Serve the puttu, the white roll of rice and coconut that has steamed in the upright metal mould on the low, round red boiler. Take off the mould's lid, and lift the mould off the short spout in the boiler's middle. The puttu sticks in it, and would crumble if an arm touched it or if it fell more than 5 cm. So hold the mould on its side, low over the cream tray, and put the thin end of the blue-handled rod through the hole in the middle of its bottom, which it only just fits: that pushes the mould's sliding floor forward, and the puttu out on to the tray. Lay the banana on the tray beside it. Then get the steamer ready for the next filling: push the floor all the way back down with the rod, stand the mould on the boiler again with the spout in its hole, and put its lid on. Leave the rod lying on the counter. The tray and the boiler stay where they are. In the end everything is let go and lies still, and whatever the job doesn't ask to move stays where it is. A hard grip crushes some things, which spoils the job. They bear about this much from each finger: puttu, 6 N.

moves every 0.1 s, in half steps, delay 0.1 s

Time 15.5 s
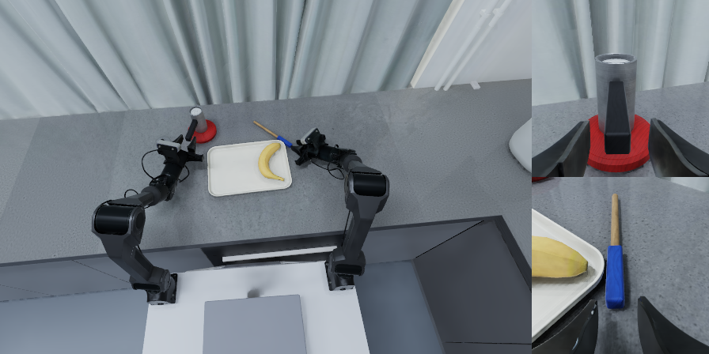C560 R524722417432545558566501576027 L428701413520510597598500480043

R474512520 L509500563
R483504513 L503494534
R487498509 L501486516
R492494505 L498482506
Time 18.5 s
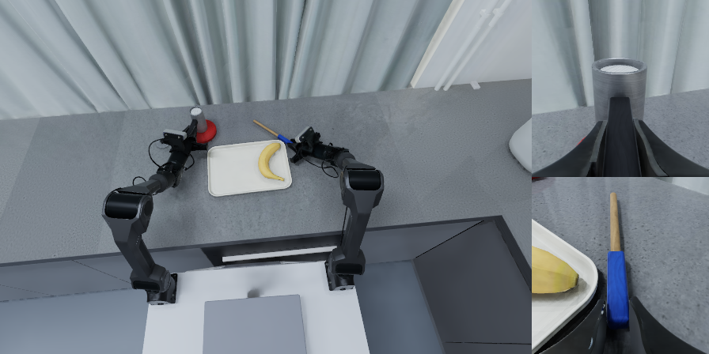C560 R521724422433544560566499575015 L430702423518510598598501481018

R528498528500520500490 L500456498510500499490
R526500524500518500490 L500446496514500497490
R519500517500512500490 L502448496514500497490
R513502511500508498490 L502450498514500497490
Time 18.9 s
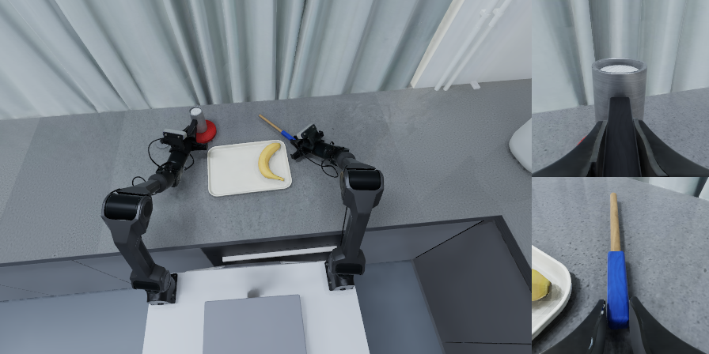C560 R523723425438544565572500569015 L429702423518511598598501482018

R512500507 L502452498514500497490
R510500507 L502456498514500497490
R510500507 L502456498514502497490
R510500507 L502456498514502497490
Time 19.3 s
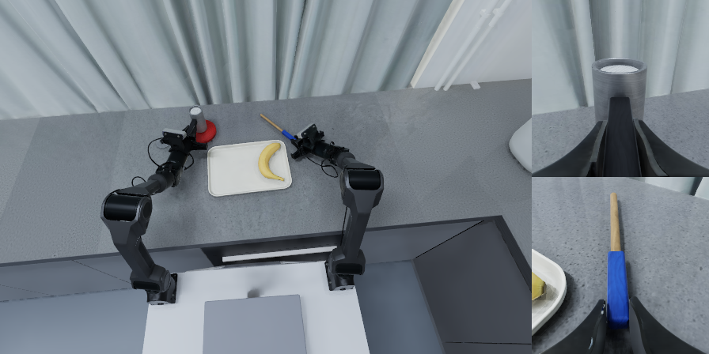C560 R524723426439544566573500568015 L429701422518511598598501482018

R508500505 L502462500512500497490
R506498502 L502472500510500499490
L502482502508500501490
L500490502
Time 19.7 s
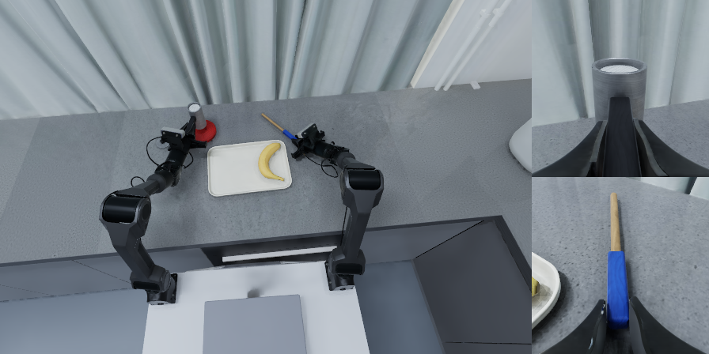C560 R525724426440545567574500567015 L430697422518507598598501482018

L500494502
hold
hold
hold
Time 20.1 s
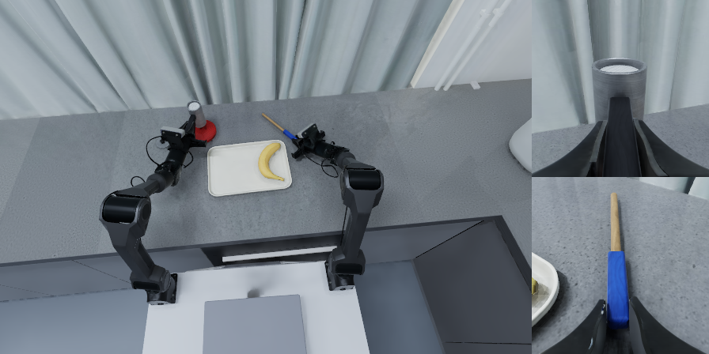C560 R525724426440545567574500567015 L430695422518505598598501482018

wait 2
R500498500500500500525 L513494483489500485490
R500500500500500500525 L525484464478498472490
R487498513500498500518 L543482439461496453490
R474498526 L552488422450496440490
R461500537498496502500 L557512414437496429490
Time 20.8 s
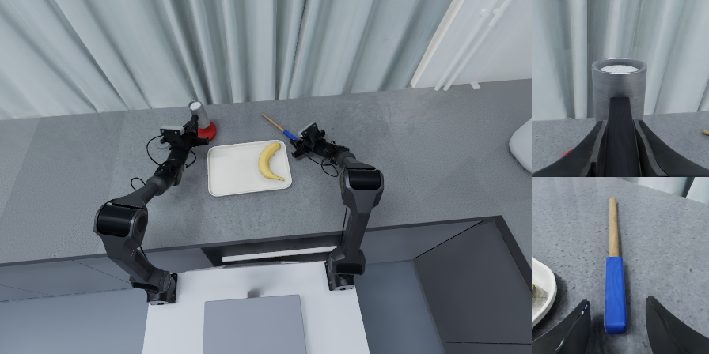C560 R525722428441544568575499567039 L435689417518511598597483484018

R451510540496494502500 L557530412429496424490
R455512533496494502500 L557552414421498426490
R464512525 L556564418419498428490
R479510512 L556574424417496434490
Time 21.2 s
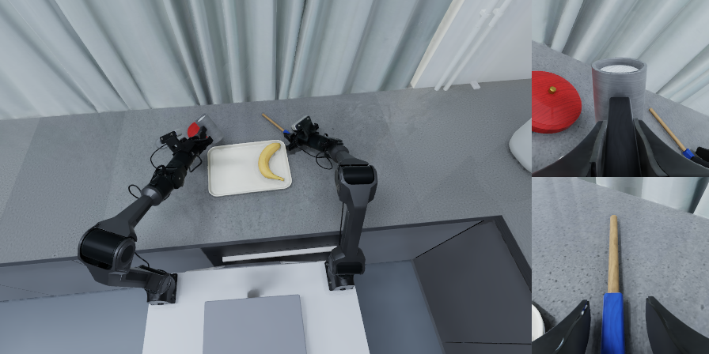C560 R519722435438543566573500568039 L444689402523535591581441502018

R490510505 L554582426412496437490
R494508502 L549588430412496445490
R494508500 L545592431413496451490
R494508500 L537586441423496460490
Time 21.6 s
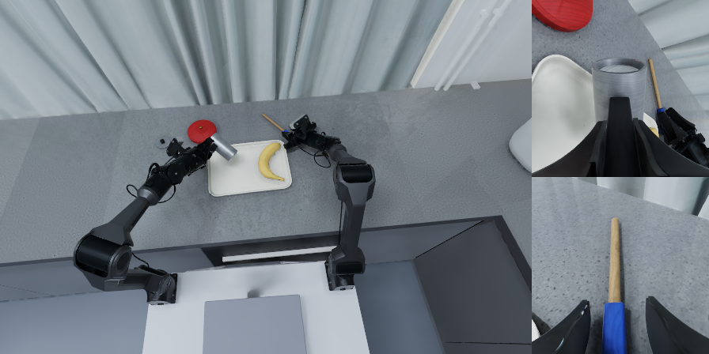C560 R517722436438543566573501568039 L452696391537558573555424533018

R494508500 L528582450430496469490
R496506500 L519570461449500482490
R498502500 L512556471465502491490
R498500500 L508546477474504496490
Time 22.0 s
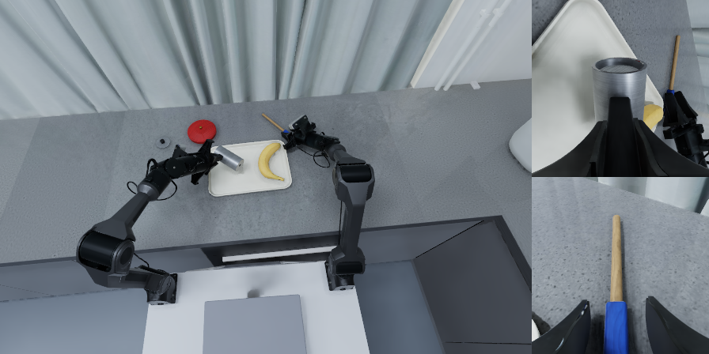C560 R517723436438544565573500569039 L455701387544567560542426553018

L508544477476504498490
L508544477476504498490
L508546477476504498490
L508540477478506498490
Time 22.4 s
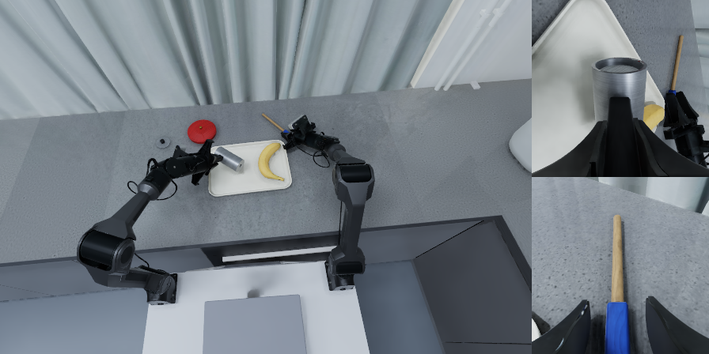C560 R516723436438544565573500569039 L455702387544568558541427555018

L505528480484506499490
L505516484490504499490
L503508490
L502504494
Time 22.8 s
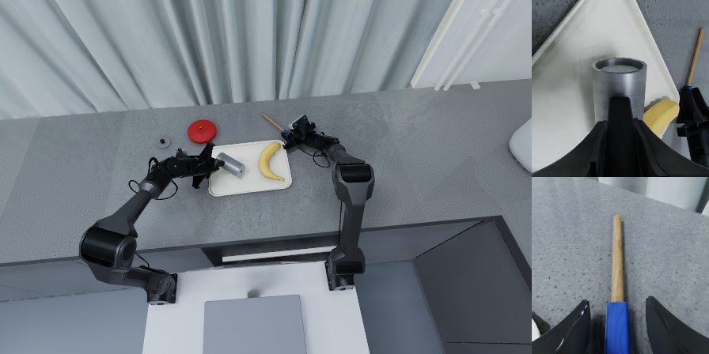C560 R516723436438544565573500569039 L456706385545572552541431560018

L500504496
L500504496
L500502498
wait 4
R500502500500500500461
